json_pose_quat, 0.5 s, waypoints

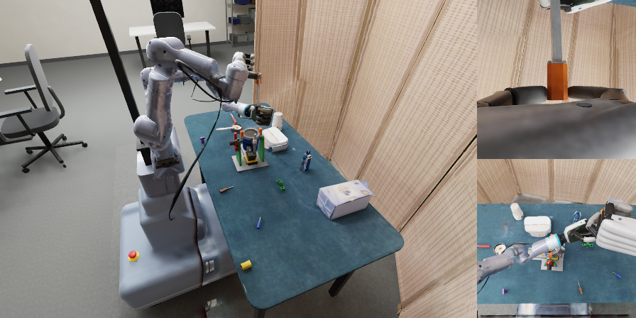R 410 -129 560, 84 0 -55, -9 99 -13, 20, tips -7 110 106, -24 131 133, -28 82 82, -48 88 81, -64 89 70. L 403 -149 428, -61 -56 56, 70 -71 5, 23, tips -17 108 104, -2 130 135, 8 89 66, 27 85 67, 45 85 61. Camera 66 -923 873, 24 73 -65, 95 -32 -1
{"right": {"position": [0.410, -0.129, 0.560], "rotation": [0.474, -0.070, 0.877, -0.037], "gripper": 0.020, "thumb": [-0.007, 0.110, 0.106], "index": [-0.024, 0.131, 0.133], "middle": [-0.028, 0.082, 0.082], "ring": [-0.048, 0.088, 0.081], "little": [-0.064, 0.089, 0.070]}, "left": {"position": [0.403, -0.149, 0.428], "rotation": [0.346, 0.441, 0.160, -0.813], "gripper": 0.023, "thumb": [-0.017, 0.108, 0.104], "index": [-0.002, 0.130, 0.135], "middle": [0.008, 0.089, 0.066], "ring": [0.027, 0.085, 0.067], "little": [0.045, 0.085, 0.061]}}

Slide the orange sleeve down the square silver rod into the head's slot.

{"right": {"position": [0.409, -0.127, 0.558], "rotation": [0.478, 0.009, 0.874, -0.087], "gripper": 0.000, "index": [-0.024, 0.132, 0.133]}, "left": {"position": [0.403, -0.149, 0.430], "rotation": [0.346, 0.441, 0.159, -0.813], "gripper": 0.000, "thumb": [-0.017, 0.107, 0.105], "index": [-0.002, 0.129, 0.134]}}
